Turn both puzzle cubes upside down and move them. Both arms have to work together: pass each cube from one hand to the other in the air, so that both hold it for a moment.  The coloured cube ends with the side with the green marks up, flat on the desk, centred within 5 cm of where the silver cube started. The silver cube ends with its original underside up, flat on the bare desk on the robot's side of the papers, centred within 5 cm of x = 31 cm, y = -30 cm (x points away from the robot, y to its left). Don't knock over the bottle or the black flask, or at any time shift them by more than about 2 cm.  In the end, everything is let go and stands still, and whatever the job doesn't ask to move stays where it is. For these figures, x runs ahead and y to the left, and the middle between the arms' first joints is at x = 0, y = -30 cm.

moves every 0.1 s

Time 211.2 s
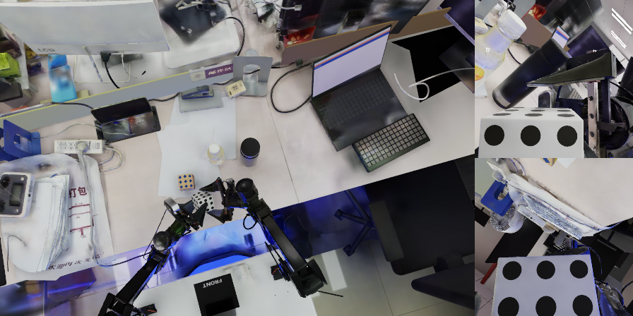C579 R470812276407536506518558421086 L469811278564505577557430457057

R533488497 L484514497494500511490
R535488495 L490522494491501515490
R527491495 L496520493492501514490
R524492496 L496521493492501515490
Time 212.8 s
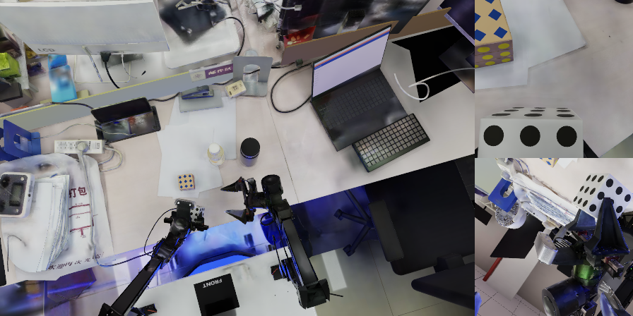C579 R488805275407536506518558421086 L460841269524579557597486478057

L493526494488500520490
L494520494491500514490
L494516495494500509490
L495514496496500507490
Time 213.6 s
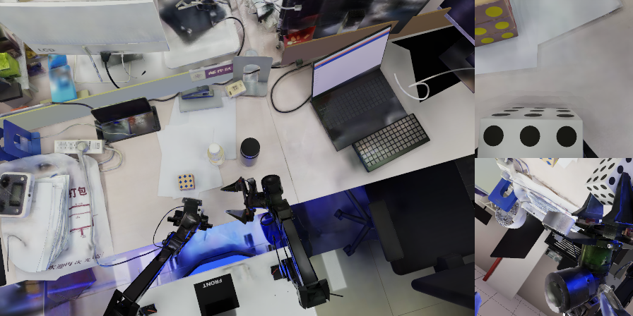C579 R488805275407536506518558421086 L459850268510587548598501478057

L497509498499500503490
L497510499
L497509498
L496507497
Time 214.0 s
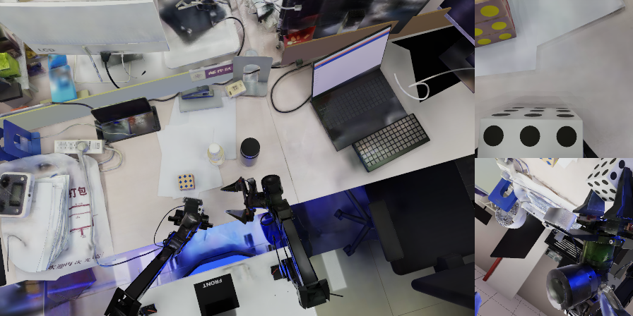C579 R488805275407536506518558421086 L459852269510587549598501478057

L496506496498500502490
L496506495498500503532
L496506495498500503532
L496506495497500503526
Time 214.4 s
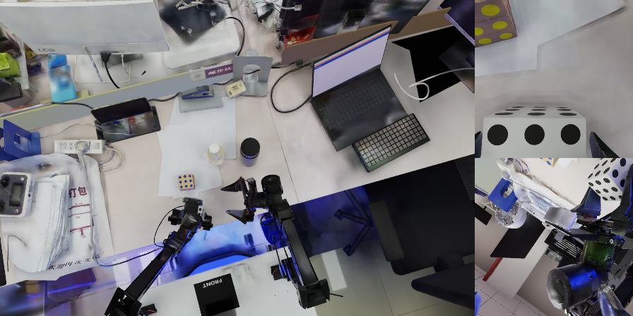C579 R488805275407536506518558421086 L459852269509587549598502478084

L497505496497500502507
L498503497
hold
hold
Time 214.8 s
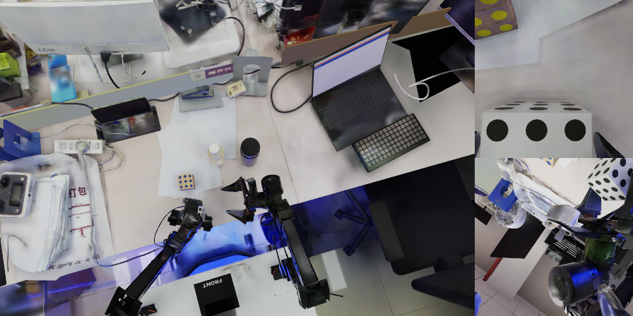C579 R488805275407536506518558421086 L458853268508588547598503478087

hold
hold
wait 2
L499486497
L499473495
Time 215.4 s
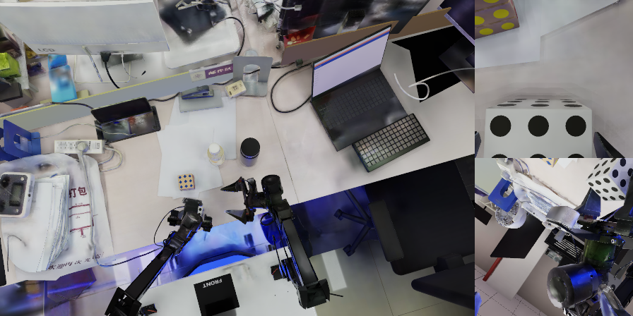C579 R488805275407536506518558421086 L458851268508588546597503478087

L499457493502497500500
L498451492503494500500
L492455505503489500500
L487462519503485500500
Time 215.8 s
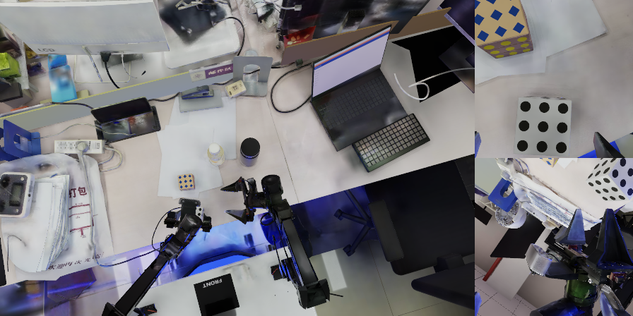C579 R488805275407536506518558421086 L458833269505586551599503485087

L486483528503485500500
L486501528501487501500
L490509524500490500500
L492505520502492500500
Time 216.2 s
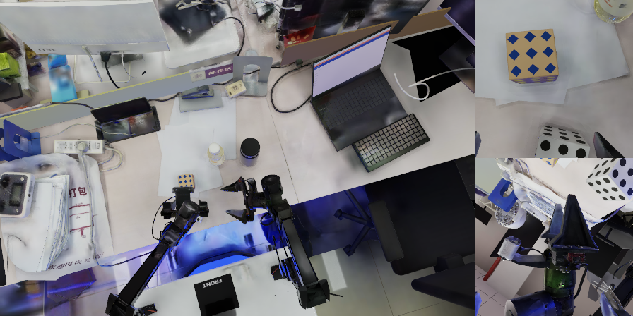C579 R488805275407536506518558421086 L453832279496585553600505500087

L496501512502495500500
L498500511502496499500
L497500512502496499500
L497501512502496499500
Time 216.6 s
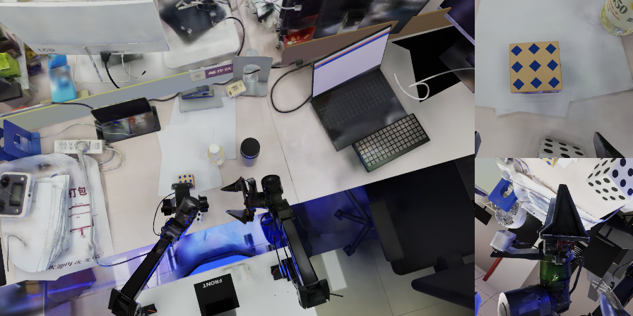C579 R488805275407536506518558421086 L452833282494584553600504504087

L496501511502496500500
L497500510502496499500
L498500509502496499500
L498500509502496499500
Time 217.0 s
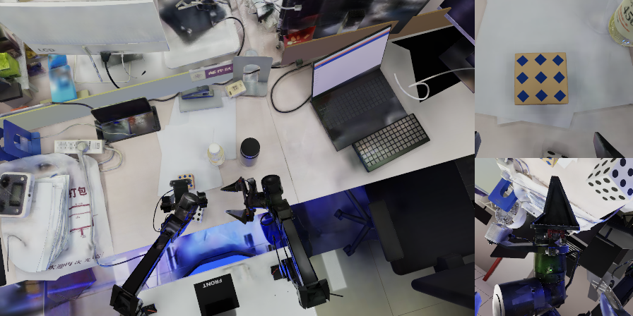C579 R488805275407536506518558421086 L451834285492584554600504508087

L498500509502497500500
L498499506
L499498504
L500498503
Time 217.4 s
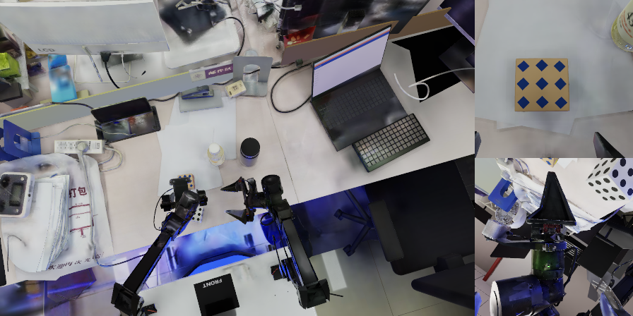C579 R488805275407536506518558421086 L451834287491584554599505509087

L499498502
L499499502
L499499502
hold
hold
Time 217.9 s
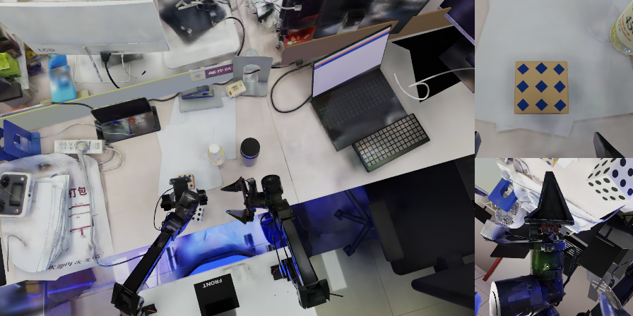C579 R488805275407536506518558421086 L451834287491583555599504510087

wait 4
L499510507
L499520514
L498528518
L499526517
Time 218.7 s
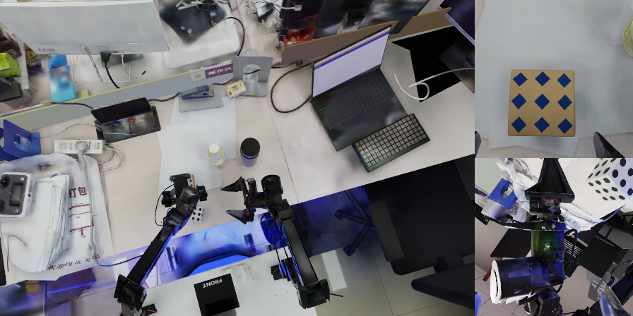C579 R488805275407536506518558421086 L449842292490583555599505512087

L501520515
L502514512
L502511510
L503509509
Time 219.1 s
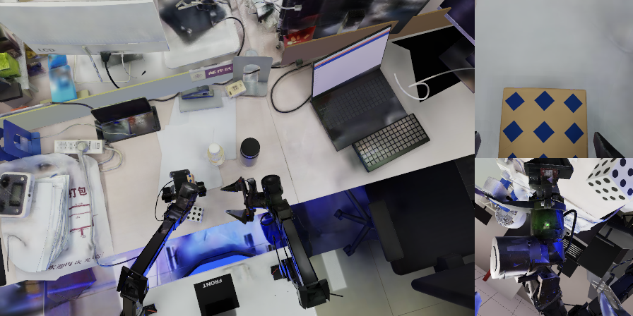C579 R488805275407536506518558421086 L448848296489583555599505512087

L503508507
L502507506
L502506505
L502506505
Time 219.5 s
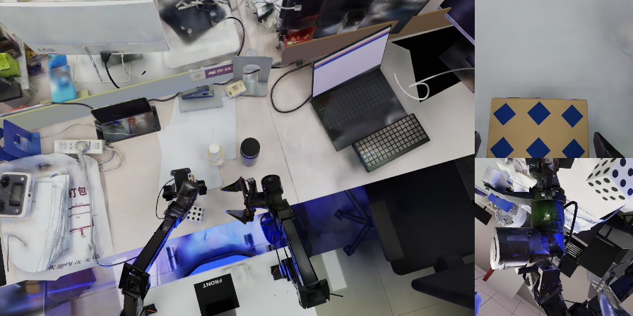C579 R488805275407536506518558421086 L449850298490583555599504512087

L502506505
L503505504
L503503503500501499460
L503501502500501499460
